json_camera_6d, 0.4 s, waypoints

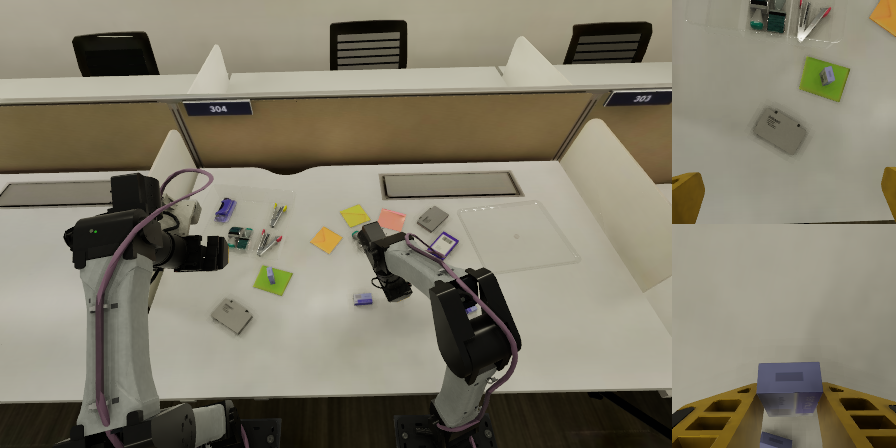R 163 167 873, 31 43 85, 33 79 -52, 27. L -277 64 650, 3 20 98, 100 -4 -2, 91. Camera 858, -2 -62 -78
{"right": {"position": [0.163, 0.167, 0.873], "rotation": [0.893, -0.437, -0.103, 0.326, 0.789, -0.521], "gripper": 0.027}, "left": {"position": [-0.277, 0.064, 0.650], "rotation": [-0.038, -0.979, 0.200, 0.999, -0.043, -0.021], "gripper": 0.091}}

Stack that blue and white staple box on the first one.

{"right": {"position": [0.123, 0.165, 0.866], "rotation": [0.975, -0.136, 0.176, 0.211, 0.813, -0.543], "gripper": 0.000}, "left": {"position": [-0.277, 0.064, 0.650], "rotation": [-0.038, -0.979, 0.200, 0.999, -0.043, -0.021], "gripper": 0.091}}
